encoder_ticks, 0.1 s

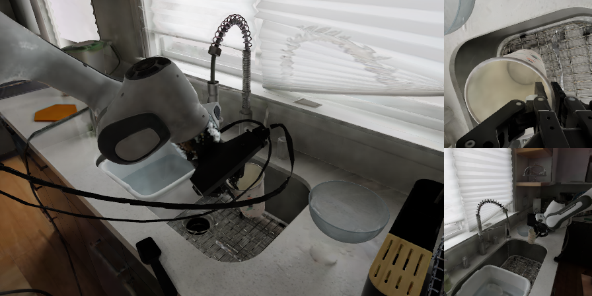R joints -16 -7 -8 -140 7 161 -102, 530 -239 122, 42 -15 -89, -85 29 -45, 8. Camera 138 -559 549, 63 57 -52, 66 -75 -2
1864,1973,1957,457,2123,3881,890,8

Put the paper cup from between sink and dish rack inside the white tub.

1872,1930,2003,397,2084,3916,968,8
